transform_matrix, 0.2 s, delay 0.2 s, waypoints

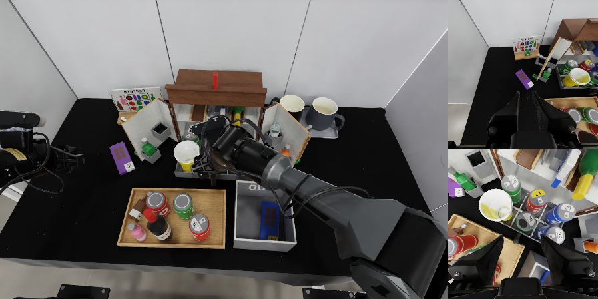R 339 -23 128, 43 18 -89, 42 -91 2, 71. L 296 297 222, 68 -2 -73, -3 -100 0, 23. Camera 21 -49 638, 57 1 -82, 2 -100 0
right matrix: 0.799 0.424 0.426 0.339 0.387 -0.905 0.175 -0.023 0.460 0.025 -0.888 0.128; gripper: 0.071
left matrix: 0.731 -0.030 0.681 0.296 -0.024 -1.000 -0.018 0.297 0.681 -0.003 -0.732 0.222; gripper: 0.023

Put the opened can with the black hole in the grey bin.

right matrix: 0.732 0.556 0.393 0.359 0.496 -0.831 0.252 -0.018 0.466 0.010 -0.885 0.132; gripper: 0.072
left matrix: 0.731 -0.021 0.682 0.296 -0.019 -1.000 -0.010 0.297 0.682 -0.005 -0.731 0.222; gripper: 0.024
